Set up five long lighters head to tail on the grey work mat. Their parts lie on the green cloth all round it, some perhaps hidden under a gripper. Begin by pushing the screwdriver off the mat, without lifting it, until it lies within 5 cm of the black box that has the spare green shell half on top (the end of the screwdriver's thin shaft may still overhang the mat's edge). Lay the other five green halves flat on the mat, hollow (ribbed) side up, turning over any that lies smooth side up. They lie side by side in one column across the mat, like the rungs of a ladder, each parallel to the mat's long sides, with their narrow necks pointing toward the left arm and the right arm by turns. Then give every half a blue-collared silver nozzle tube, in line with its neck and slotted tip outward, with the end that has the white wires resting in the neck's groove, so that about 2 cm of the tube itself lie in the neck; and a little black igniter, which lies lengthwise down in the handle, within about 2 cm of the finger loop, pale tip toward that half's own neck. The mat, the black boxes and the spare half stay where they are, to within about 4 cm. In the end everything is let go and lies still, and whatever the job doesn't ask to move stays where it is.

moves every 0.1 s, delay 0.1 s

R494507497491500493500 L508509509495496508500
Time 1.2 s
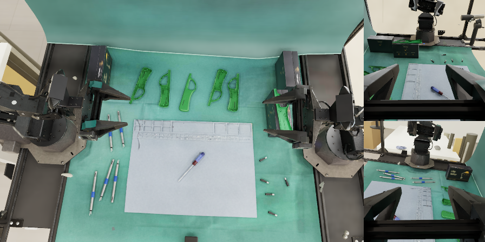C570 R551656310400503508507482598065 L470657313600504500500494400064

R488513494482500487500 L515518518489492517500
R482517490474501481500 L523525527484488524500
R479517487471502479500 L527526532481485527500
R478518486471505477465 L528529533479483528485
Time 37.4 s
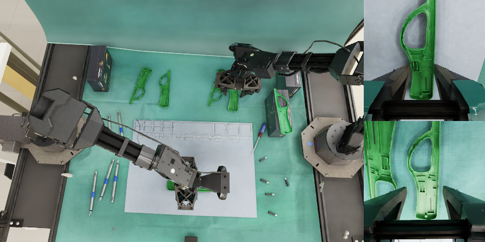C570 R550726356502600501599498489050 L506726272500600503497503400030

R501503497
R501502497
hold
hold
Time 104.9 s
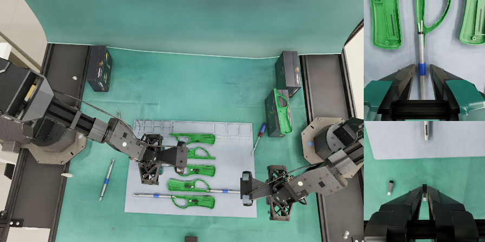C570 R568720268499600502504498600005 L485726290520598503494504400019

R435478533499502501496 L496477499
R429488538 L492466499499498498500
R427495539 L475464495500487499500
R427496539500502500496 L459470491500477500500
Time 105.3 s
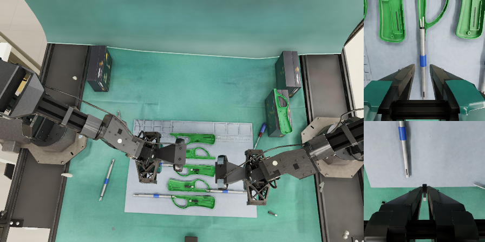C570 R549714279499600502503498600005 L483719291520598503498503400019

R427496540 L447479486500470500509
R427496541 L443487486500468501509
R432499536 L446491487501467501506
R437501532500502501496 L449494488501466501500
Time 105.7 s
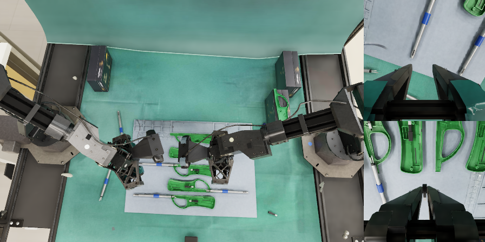C570 R525714294500600503504497600005 L467712288518598509538502408027

R451504521 L454496489501466502500
R462507513 L458496489501466502500
R473505506 L463497490501465502500
R480503504 L465498489501465502500
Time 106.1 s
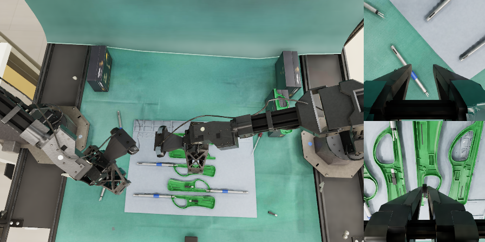C570 R511719300502600503505497600005 L452709284511598515576501435028

R486498504500500503496 L470502491501468502500
R489494504500500503496 L475504491501472502500
R491492504500500503496 L483510494501481501500
R492492504500500503496 L487516497501488502500
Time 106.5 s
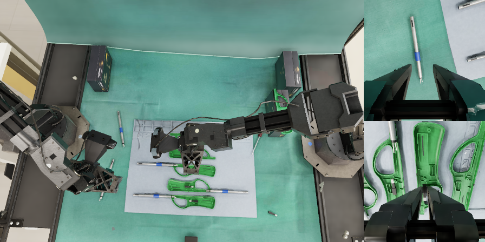C570 R509721300502600503504497600005 L443709281504599517596501470028

R492491504499501503496 L491518500501495502500
R492491504499501503496 L493518501502498502500
R494493503 L494513502
R497495502 L494508503
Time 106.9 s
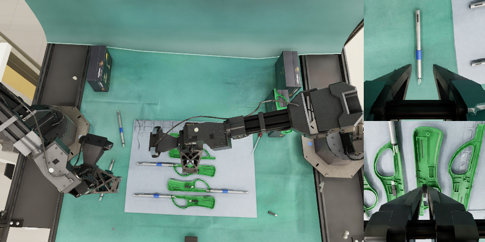C570 R508720301501600503504497600005 L441714280502599516598501479028

R498495501 L494505504502501502500
R498496500 L494504504502501502500
R498496500 L494504504502501502500
R499497500 L494504504
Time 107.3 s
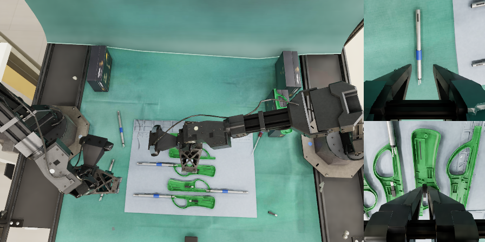C570 R507720301500600503505497600005 L441715280502599516598501479028

R499497500 L495503503
R500498500 L496502502
R499497500 L498501501
R499498500
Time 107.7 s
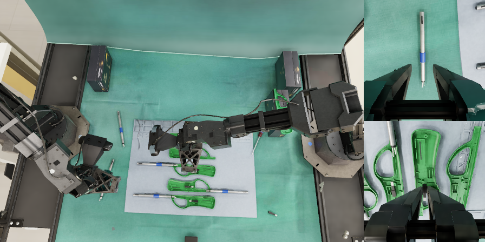C570 R507720301500600503505497600005 L440715281501598517598503478028

hold
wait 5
R499501500 L500505499
R499504501 L500509500
R496507501 L500517500
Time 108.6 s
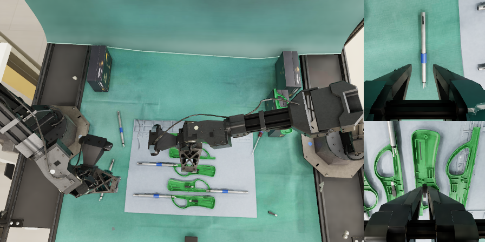C570 R507719301500600503505497600005 L440716281500598518598504478028

R495511500 L500522500
R495515500 L501523500
R497519500 L501521500
R498518500 L501516500
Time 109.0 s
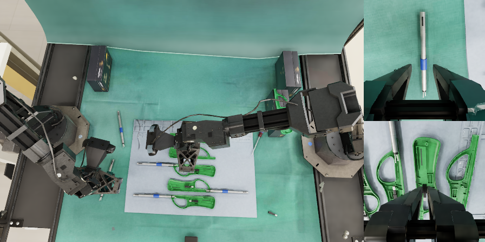C570 R505720301498600503505498600005 L440723281500598518597504478028

R500516500 L501512500
R501513501 L500507500
R502512501 L500504500
R502510501
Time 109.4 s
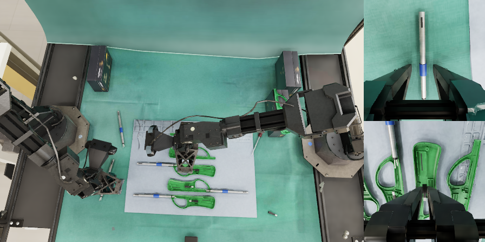C570 R504721301498600503505498600005 L440727281500598518597504477028

R502510501
R503511501
R502508500
R502505500
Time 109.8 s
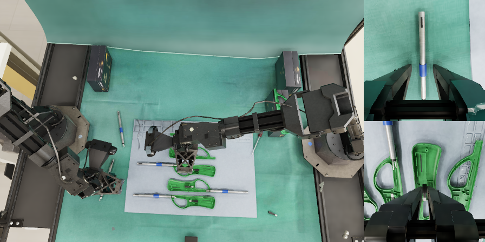C570 R504723301499600503505497600005 L440728281500598518597504478028

R502503500
hold
hold
R501503500 L500501500500500500472
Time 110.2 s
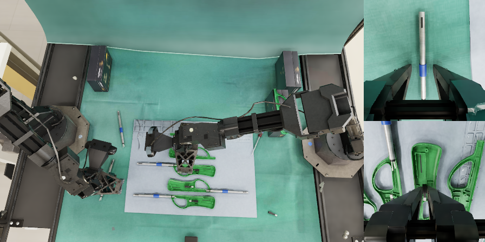C570 R504724301499600503505497600005 L440728281501598518597503478028

R500503500 L500500500500500500472
R500504500 L500500500500500500486
R499503499 L500500500500500500492
R500503501500499500514 L500500500500500500492
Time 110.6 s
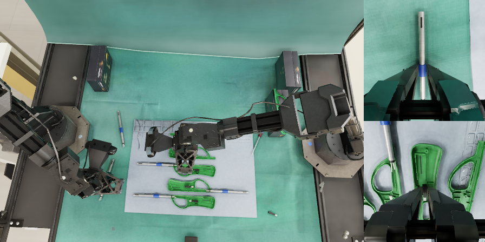C570 R504725301500600503505497600005 L440728281501598518598503478009

R500502501500499500507 L500500500500500500492
hold
hold
R499495500500500501500 L502495498499500499492
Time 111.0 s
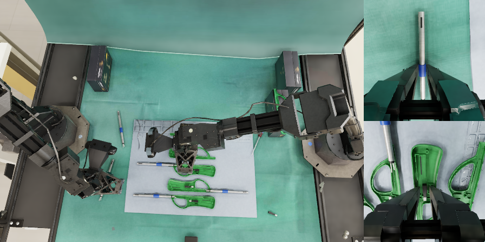C570 R504725301500600503504497600012 L440728281501598518598503478009

R499489500 L505489495498500498492
R503476499500498502500 L506475495
R506463497500496502500 L508464495498501498492
R520462490500484502500 L527463501498513499492
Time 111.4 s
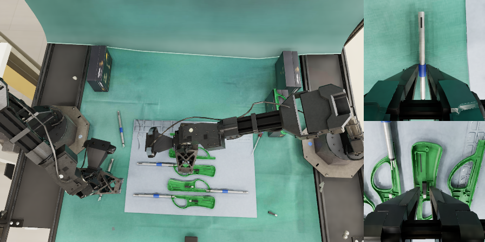C570 R504723301500600503503497600012 L440723281501598518598503478009

R535470483500472501500 L547466507498524499492
R544480477500464501513 L566477514498530499492
R547486471500461501513 L575486517499533499492
R546489471500460501508 L578493518499535499492
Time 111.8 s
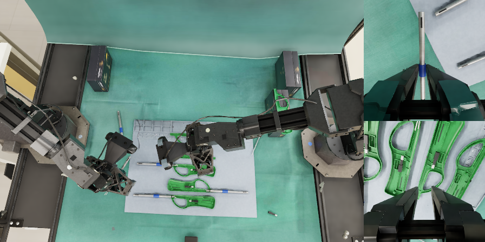C570 R514714297498600502469497595020 L456715283505599516585504447009

R547493472500460500500 L580494518499536499492
R546495473500460500500 L581494518499536498492
R545496474500460500500 L581494519498536498492
R544496474500461500500 L581493519498535498492
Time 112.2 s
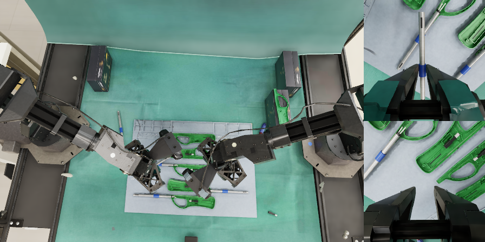C570 R529712286497600501427497568025 L482715287509599512549506413009

R543498475500461500500 L582492520498535497492
R541498475500460500500 L574495517498530497492
R541499475500460499500 L568496514498525497492
R539498475500460499500 L553500508499515496492
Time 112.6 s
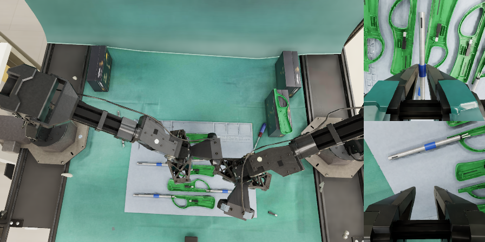C570 R541711276496600500403496524025 L506716291512599505506505400009

R539499475500460499500 L542503504499508496492
R538500476500460499500 L531502500499503496492
R537501477501460499500 L525499501499501496492
R535501477501460499500 L518494502499500496492
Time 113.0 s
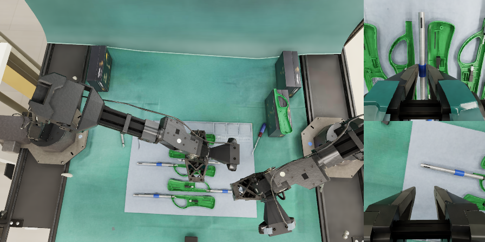C570 R553710267496600498404495474025 L517721291512599504495505400009

R534501477501460499500 L514490503498499495492
R533502477501460498500 L512487503498499495492
R533504478501460498500 L511487503499500496492
R531506480501463498500 L510487504499499496492
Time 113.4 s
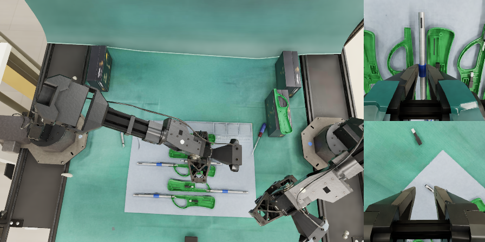C570 R562709257497600497428495430025 L519722291512599504495504400009

R529508482501466499500 L511487503499499496492
R522514487501476499500 L509489502499499496492
R517518492501483499500 L506491502499500497492
R512521498502491498500 L503493500
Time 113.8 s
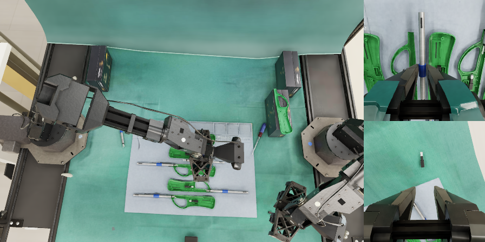C570 R570710250497600495459494409025 L520721292514599503496504400009

R510523501503496497500 L502494499
R509517503503499497500 L502494500
R508511503502499498500 L501496500
R508508503502499498500 L501497499
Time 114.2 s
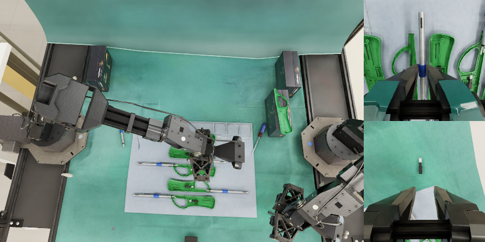C570 R570714249497600495463494407025 L521720292515599503495503400009

R508508503502499497500
R509508503503499497500
R509508504503499497500
R507505502
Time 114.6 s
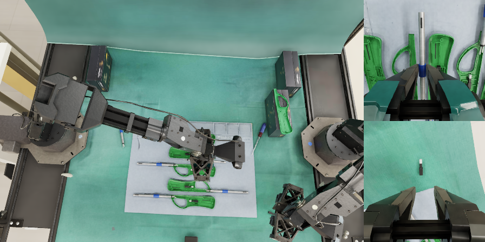C570 R571715249497600495464495407025 L521719292515599502495503400009

R504503501
R502502501
R502501501
hold
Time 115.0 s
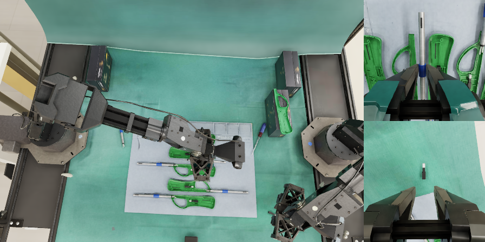C570 R572716250499600497464496407025 L521719292515599502495503400009

hold
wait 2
R500504500 L507501503
R500508499500501500500 L515501506
R500514499 L525505508
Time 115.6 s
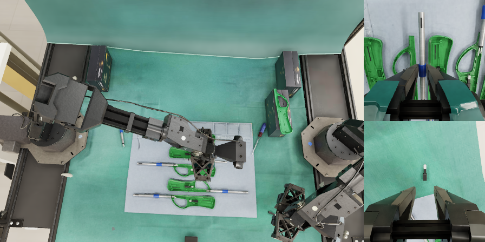C570 R573717250499600497464497407025 L523718292517599502495503400009

R500518500 L530515511
R500518500 L530518510
R500517500500502501500 L528520508
R500513499 L521519505
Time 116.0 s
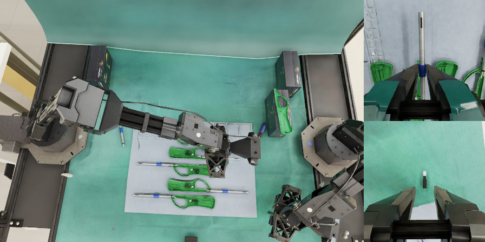C570 R573723250499600497463497407025 L534719294517598502495503400009

R499510500 L515518503
R499506501 L509517501
R499504501 L505514501
L502511501
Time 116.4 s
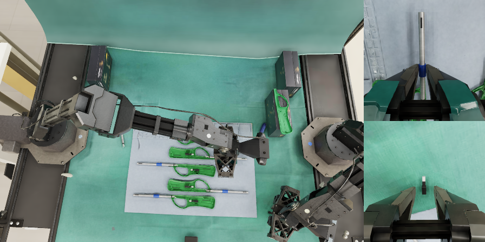C570 R573726250499600497463497407025 L539723295517599502495503400009

L501510501
L499510501
L499509502
L498508502
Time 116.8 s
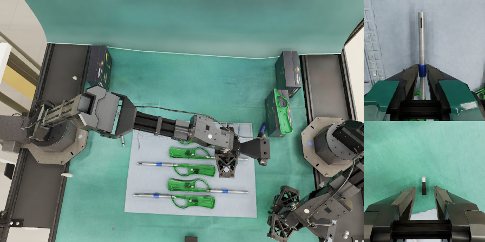C570 R573726250499600497463497407025 L540723295517599502495503400009

L498508502
L499507502
L499504501
hold
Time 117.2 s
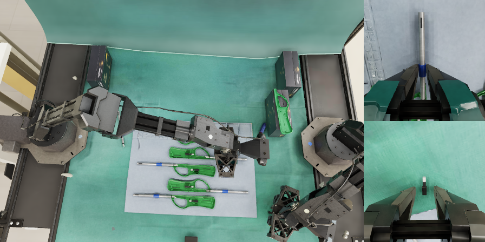C570 R573727250499600497463497407025 L540725295516599502495503400009

hold
hold
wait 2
R500500500500500500476 L500503499501499500492
R501500500500500499476 L501505499
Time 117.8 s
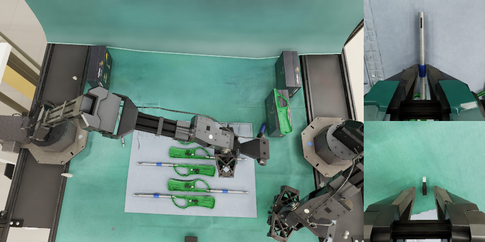C570 R573727250499600497463497407018 L540725295515599502495503400009

R500500500499500500489 L501506498
L501505497
R497494497 L500503497500499499514
R494487494498500502500 L500502497500500500511
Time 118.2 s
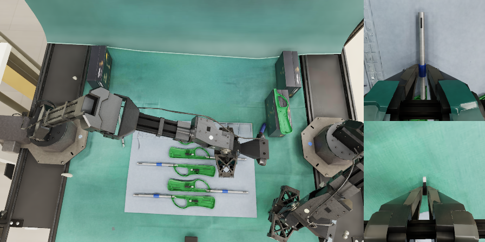C570 R573727250499600497462497407005 L540727295516599503496504400010

R493474495497501502496 L499502497500500500508
R491461496497503503496 L498501497
R483462505498515502496 L499495497
R476469515498527502496 L501488498500500499500
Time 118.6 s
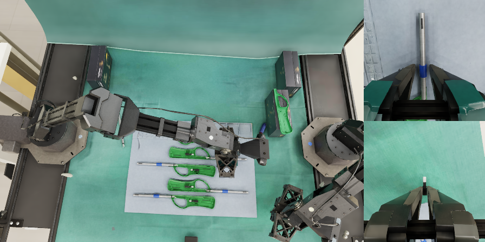C570 R572720250499600497459497409005 L540727295516599503496504400019

R470479523498536502496 L498476499
R468484526499539502496 L498463499500502498500
R468488526499539502496 L476458504500511497500
R467491527499539502496 L455462509499520497500
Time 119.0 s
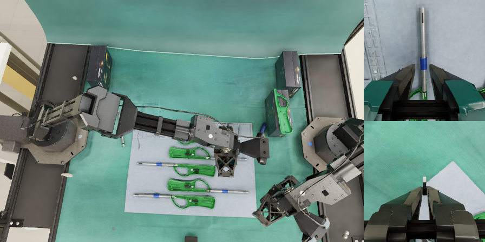C570 R564715260498600498424497435005 L538722295514599503494504400019

R467492527499539503496 L438472514499526497510
R467494527499540502496 L430482519499527498510
R467495527499540502496 L425489520499527499505
R467495528499540502496 L423491518499527500500
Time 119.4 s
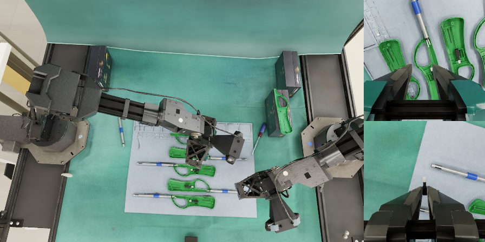C570 R554714272497600500402497480005 L517714300517599497461504408028

R467495529499540502496 L423493518499528500500
R467496529499539501496 L423494517499528500500
R466495529499539502496 L423496517499527500500
R467495528499540502496 L421498516499527501500
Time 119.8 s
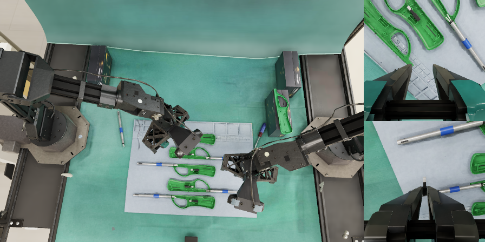C570 R545714284498600502405497531005 L490711307515598491430504429028

R466494529500540502496 L422498516499527501500
R466494529499539502496 L421499516499527502500
R466495529499539502496 L428504514499524503500
R465494529500540503496 L434508512499522503500
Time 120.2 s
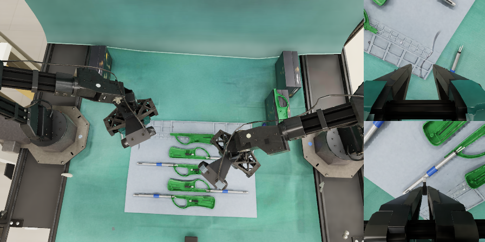C570 R536714296499600503432497573005 L464708315513598487409506459028

R465494530500540503496 L452516507498514504500
R464495531500539502496 L468522503498508504500
R464497529500535503496 L482522499498504503500
R465499526499531503496 L490520497498501503500
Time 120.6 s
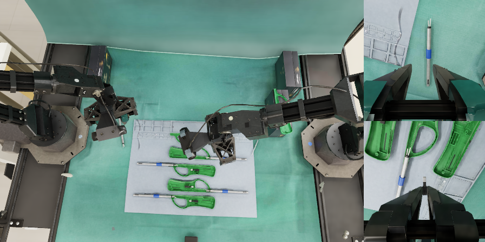C570 R528715307501600503477497597005 L450711319510598485403506476028

R467503518500522503496 L493516497498500503500
R469505513500514503496 L494511497498499504500
R474504505500506504496 L493509497498499504500
R478502503500502504496 L493508497498500504500
